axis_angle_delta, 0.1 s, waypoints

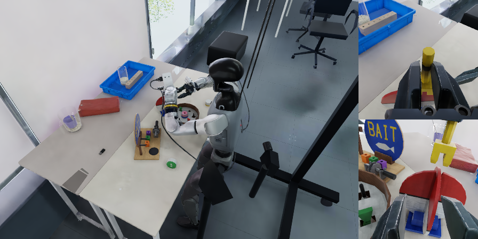R 299 -156 132, 66 72 -22, 75 -65 13, 36. L 351 -127 209, 52 -77 -36, -81 -58 8, 9. Camera -102 813 966, 26 -66 -70, -93 -38 1

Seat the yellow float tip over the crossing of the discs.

right position: 0.1 -0.1 0.4; rotation: 0.71 0.66 0.23 3.8; gripper: 3.6
left position: 1.1 0.3 -0.4; rotation: 0.58 -0.55 0.60 5.0; gripper: 0.0
